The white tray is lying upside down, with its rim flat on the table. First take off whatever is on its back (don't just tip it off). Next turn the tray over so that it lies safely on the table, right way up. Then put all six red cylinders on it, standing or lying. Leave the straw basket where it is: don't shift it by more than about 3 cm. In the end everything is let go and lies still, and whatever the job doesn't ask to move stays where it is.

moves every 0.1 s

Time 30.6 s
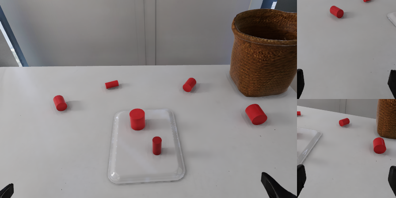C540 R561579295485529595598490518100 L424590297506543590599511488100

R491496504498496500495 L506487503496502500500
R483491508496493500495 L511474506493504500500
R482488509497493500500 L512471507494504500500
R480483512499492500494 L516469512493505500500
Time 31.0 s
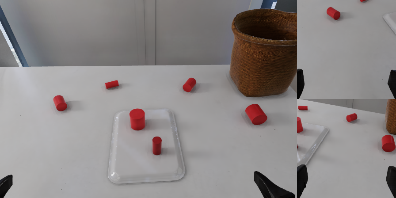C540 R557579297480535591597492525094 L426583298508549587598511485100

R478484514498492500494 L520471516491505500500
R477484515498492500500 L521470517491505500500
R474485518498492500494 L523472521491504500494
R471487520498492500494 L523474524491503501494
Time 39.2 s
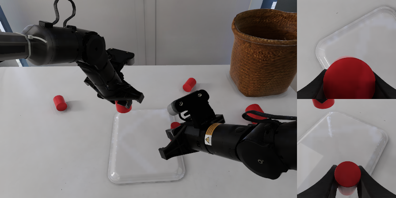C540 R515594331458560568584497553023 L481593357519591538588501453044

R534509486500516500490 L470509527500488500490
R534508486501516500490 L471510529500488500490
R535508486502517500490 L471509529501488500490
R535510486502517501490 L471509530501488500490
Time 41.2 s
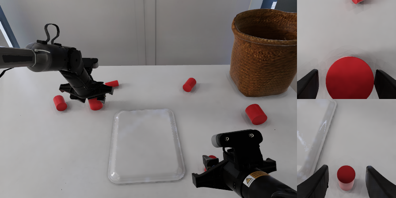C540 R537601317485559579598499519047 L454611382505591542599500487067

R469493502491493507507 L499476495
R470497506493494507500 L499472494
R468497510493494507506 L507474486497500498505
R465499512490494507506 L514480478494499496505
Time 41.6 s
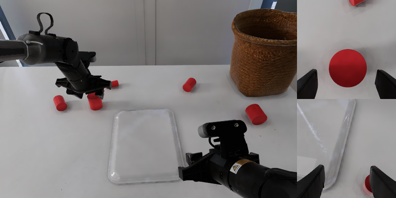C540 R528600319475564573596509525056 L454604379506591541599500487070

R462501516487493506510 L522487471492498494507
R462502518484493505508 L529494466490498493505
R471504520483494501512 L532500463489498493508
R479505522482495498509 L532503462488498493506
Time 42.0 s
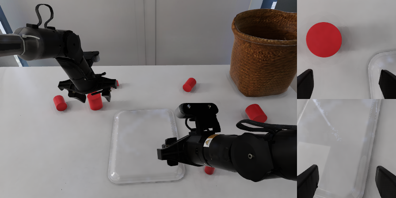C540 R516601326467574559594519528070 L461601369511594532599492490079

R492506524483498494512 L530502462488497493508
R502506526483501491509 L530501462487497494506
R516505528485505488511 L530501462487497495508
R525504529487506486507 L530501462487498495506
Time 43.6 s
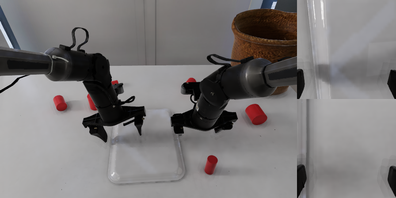C540 R535612347504594535600494506099 L482612343520598504598480502099

R500511500 L502511497
R500511500 L502511497
R500512500 L502512497
R500510500 L502511497
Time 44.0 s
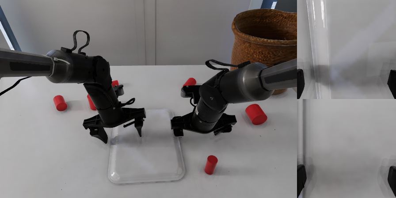C540 R535615347504594535600494505099 L482614343520598504598480502099

R500509500 L503509497
R500510500 L503507497
R500509500 L502506497
R500507499 L502506497
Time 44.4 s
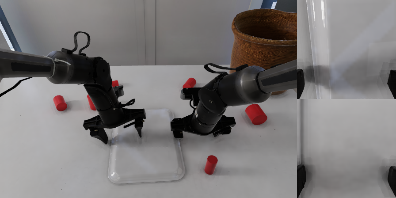C540 R535616347504594535600494505099 L482614343520598504598480502099

R500505499 L502506497
R500505499 L502506497
R500505499 L501506497
R500505499 L501505498
R500504499 L501505498
R500504499 L501505498
R500504499 L501505498
R500504498 L501505498
R500503498 L501505498
R501503498 L501505498
R501503498 L501505498
R500503498 L500505498
R501503498 L501505498
R501503499 L501505498
R501502499 L501505498
R501502499 L500505498
R500502499 L500505498
R500502499 L500505498
R497503498 L500504499
R495503498 L500504500
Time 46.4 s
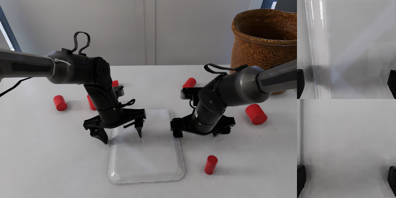C540 R535616348503593536600495505099 L482614343520598504598480501099

R493503499 L501504500
R491503498 L501504500
R491503497 L503504500
R491503496 L504504500
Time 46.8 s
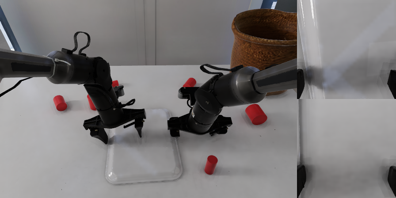C540 R533617348503593537600495504099 L482614343520598504598480501099

R492503496 L505504500
R492503495 L506504500
R492503495 L507504500
R492503495 L508504500
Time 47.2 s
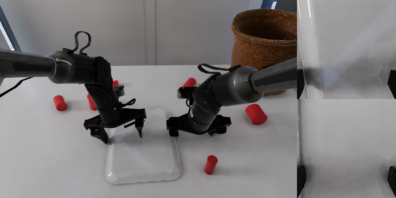C540 R532616348504593536600494503099 L482614343519598503598481502099

R492503496 L510503500
R492503496 L511503499
R492503496 L512501500
R493503496 L513499500
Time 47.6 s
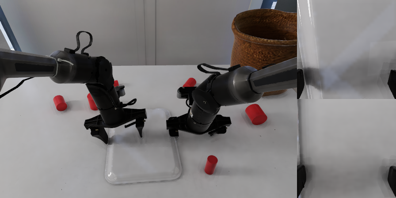C540 R532616348505593536600494503099 L482614343518598502598482502100

R492503496 L512496499
R492503496 L512494499
R492503496 L512493499
R492503496 L512491499
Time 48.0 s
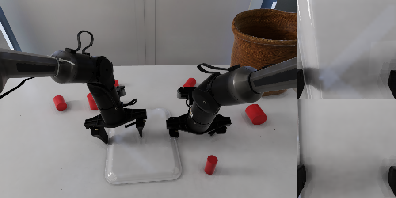C540 R532616348505593536600494503099 L482614343518598502598482502100

R493503496 L512488499
R492503496 L513487499
R492503496 L512488499
R493503496 L512488500
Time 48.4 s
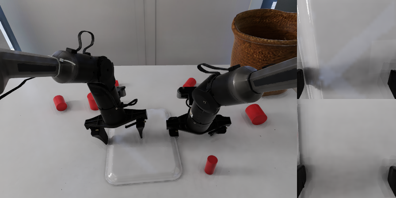C540 R532616348505593536600494503099 L482615343517599501599483502100

R492503496 L512487501502501498500
R492503496 L512488501502501498500
R493504496 L512488501502501498500
R493503496 L512489502502501497500
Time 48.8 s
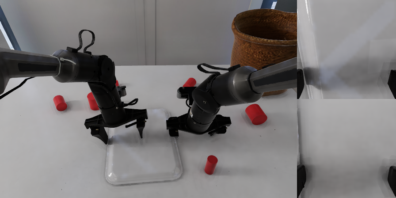C540 R532616348505593536600494503099 L482614343516599500599484502100

R492503496 L511490502502501497500
R492503496 L510492502502500497500
R492503496 L509493502502500497500
R492504495 L509494502503500497500
R492503495 L509494503503500497500
R492503496 L509494503503500497500
R492504495 L509493503503500497500
R492504495 L509493503503500497500
R492503495 L509494503503500497500
R492503496 L509494503503500497500
R492504495 L509494503503500497500
R492503495 L509494503503500497500
R492504495 L510492503507500497500
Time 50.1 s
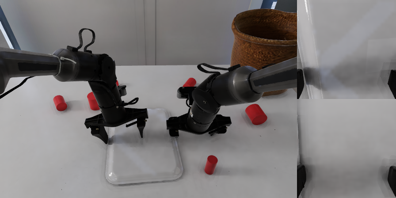C540 R532616348505593536600494503099 L482613342516599500599484502100

R492504495 L510490503510499498500
R492503495 L511489503514498497500
R492503495 L511490503517497497500
R491504495 L511490504518497497500
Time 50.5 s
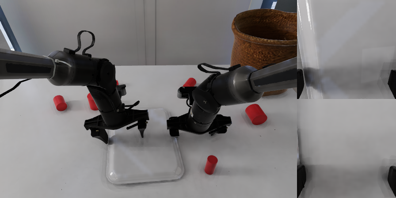C540 R533616349505593536600494503099 L483612342515598509599485502100

R491504495 L511490505519497497500
R490503495 L510490507518495497500
R490504495 L510489508518494497500
R490504495 L509487510515491495500
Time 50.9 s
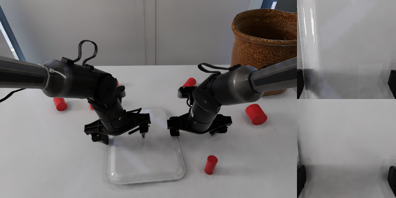C540 R533616349505593536600493502099 L483612341513596525599485505100

R490503495 L508486512512489494500
R490504495 L507480511510492487500
R490504495 L506474509509496482500
R490504495 L505467510507500476500
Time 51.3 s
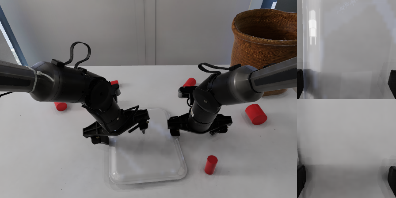C540 R533616349505593536600493502099 L484608341520593532596475513100

R489504494 L504462512506501473500
R489503494 L505460512503504474500
R489504494499497501500 L506460511502505475500
R490503494499497501500 L510463507498508477500
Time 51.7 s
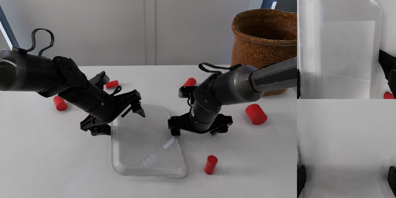C540 R534616349506593536600493502099 L487596343548582531584447510100

R493503494499497501500 L509467503495511479500
R496502494499497500500 L510474500491514482500
R498502494499497500500 L511482499489516485500
R501501494 L504494498491511492460
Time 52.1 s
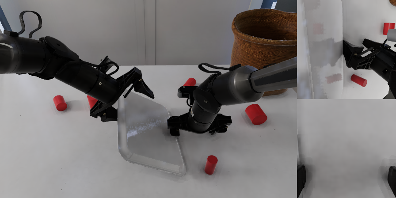C540 R533616349505593537600494503099 L494585344568571518571430504093

R503500494 L496503497494506497460
R509489485 L490507498496502500460
R514478476 L489508500497501501460
R512478478 L488508501498501501460
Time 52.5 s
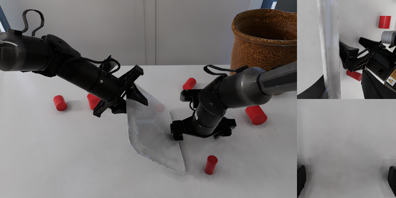C540 R535616344505594533600493506099 L495585343571570513570428503029

R512469482 L488507501498500502464
R512459485503500502500 L489506501499500502480
R514456484504500502500 L492505501499500502493
R517455484507499503486 L493506501500501502494
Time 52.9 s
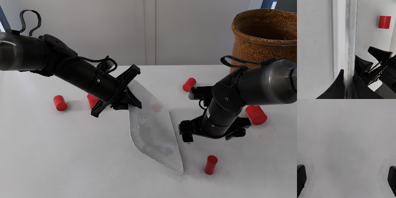C540 R540608337505594533599492507096 L494584344571569512569428505008

R520455485510499504486 L494506500501501502494
R520458487511498505493 L496505500
R521455489516497506484 L497492500500500502494
R523452491520496506484 L498478498500499502494
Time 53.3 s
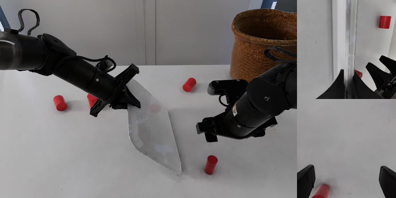C540 R547597331501591542599495509074 L493584344571570512570428505007

R515461496516497505493 L497467499499492503494
R507473501511498503500 L498460500499485502494
R500482504507499503500 L502458500499481501495
R499485504506500502500 L506456501499478498495
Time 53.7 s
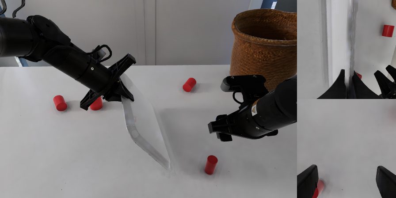C540 R550593329498588548599496511070 L490577344563576519574435516006

R499484504505500502500 L509454501500477496495
R499484504505500503500 L508453502500476495495
R499487504504500502500 L508461503501483494495
R499491503503500502500 L507463502502484494495
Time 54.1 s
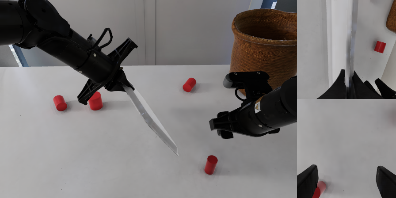C540 R550590330497586551599497511070 L490570344556577530570436532006

R499495503 L508464501502486494495
R499496503 L508463502502485493495
R500498502 L508466502503488493495
L508468502503490493495
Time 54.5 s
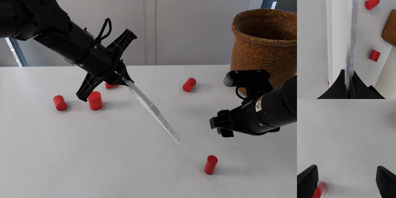C540 R550590330496586552599497511070 L489566344552577536566437541006

L508470501503491493495
L508469501503491493495
L508468501504491493495
L508467501504491492495
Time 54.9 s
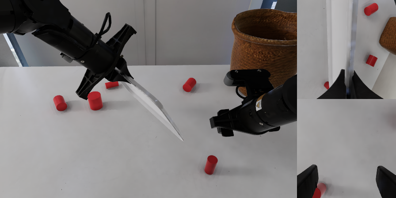C540 R550589330496585552599497511070 L489563344549578540563437545006

L509469501504492492495
L509472501504494493495
L509475501504496493495
L508476501504497493495
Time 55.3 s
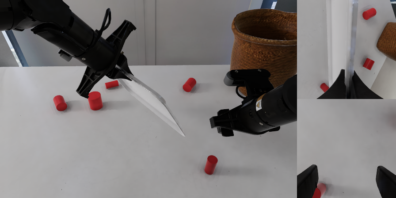C540 R550589330496585552599497511070 L489562345547577543561437548006

L509476501504498493495
L509476500504498493495
L507480500503498494495
L505487500501499496495
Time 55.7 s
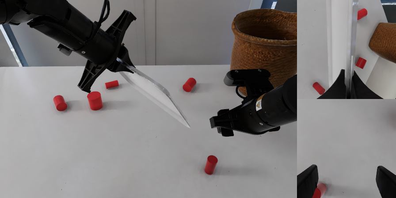C540 R550589330496585552599497511070 L491556345549574546557433547006

L503495500
L502499499
L501502499
L500502499
L500502499
L500502499
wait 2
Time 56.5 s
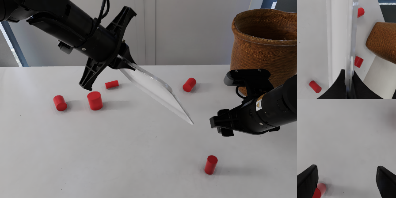C540 R550589330496585552599497511070 L491555345550573546556432547006

hold
hold
hold
R510503508500502499500 L500501500512516510495
R520505516499503499500 L500501500524532521495
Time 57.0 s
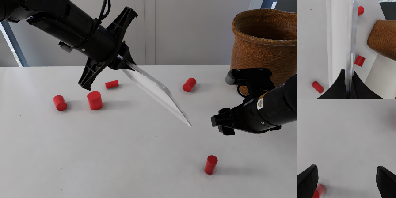C540 R552589332497585553599497510070 L492555345551573546563432538006

R528508522499503499500 L499501501533543529495
R531513524498502499500 L499501501537547532495
R531514524498502499500 L499501501537548533495
R531514525498501499500 L498502501538549534495
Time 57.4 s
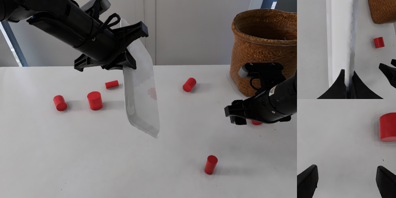C540 R562591340499585552600497506070 L493555344553572546585455473006

R531513525498501499505 L498502501538549534495
R531513525498500499506 L498502502539549534495
R531514524498500499505 L497502502539548534495
R531514524 L497501502539548534495
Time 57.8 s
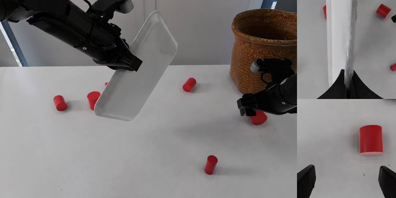C540 R572594347500585552600496505076 L493555342554571545566498425006

R531514524 L497501503539548534495
R531514524497499500500 L497502502539548534495
R519511514497499500500 L498501502539548534495
R508510504497499500500 L498501503538548534495
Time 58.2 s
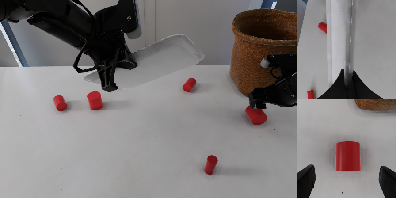C540 R582596356501585553600496505077 L492556342554571544508548413006

R499509497497499501500 L497501502538548534495
R498508496497499501500 L498501502538549533495
R498508496496500501500 L498515503526529522495
R498509496496500501500 L498530504515510511495
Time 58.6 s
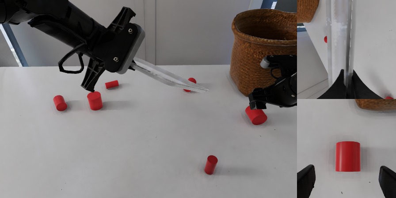C540 R582596356500586552600496506077 L491559342553572544448569450006

R499507497497500501500 L497538504506496502495
R499504498 L496541504504491500495
L496541505504489499495
L496541506503489498495
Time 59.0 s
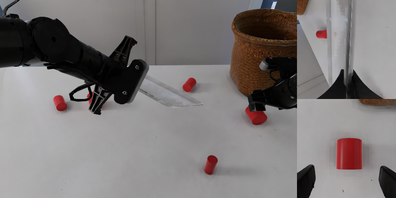C540 R582598356500586550600497506077 L491572342549570551452571449006

L497543506503489498495
L496545505503489498495
L497546504503491498495
L498545504503493498495
